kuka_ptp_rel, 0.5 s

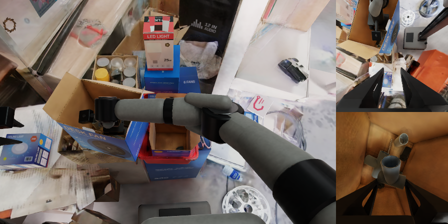R joints -58 -20 -77 -69 23 72 -24, 395 223 315, 19 14 -97, 98 0 19, 63. L joints -94 103 -91 -92 28 -26 -75, 275 419 526, 18 -41 -89, -98 -6 -17, 40. Camera 44 49 1023, 48 -3 -87, -5 -100 0

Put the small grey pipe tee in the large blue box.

R: PTP_REL {A1 1.74, A2 -0.32, A3 -0.96, A4 1.58, A5 -1.14, A6 -1.54, A7 1.25}
R: GRIP(74.0)
L: GRIP(40.1)
